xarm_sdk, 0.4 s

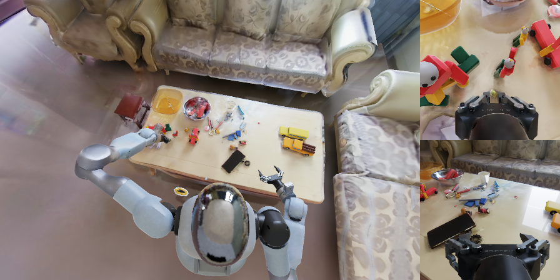R 303 -313 145, 79 25 -56, 30 -95 -1, 103. L 514 358 20, 32 -19 -93, -50 -86 0, 16. Camera 44 23 1186, 38 2 -92, 5 -100 0
right.set_servo_cartesian([303.3, -313.0, 144.8, -179.3, -55.8, 17.1])
right.set_gripper_position(850)
left.set_servo_cartesian([513.8, 358.4, 19.6, 179.8, -22.0, -30.1])
left.set_gripper_position(134)

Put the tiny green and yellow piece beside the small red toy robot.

left.set_servo_cartesian([514.2, 358.0, 18.8, 179.8, -22.1, -30.1])
left.set_gripper_position(257)
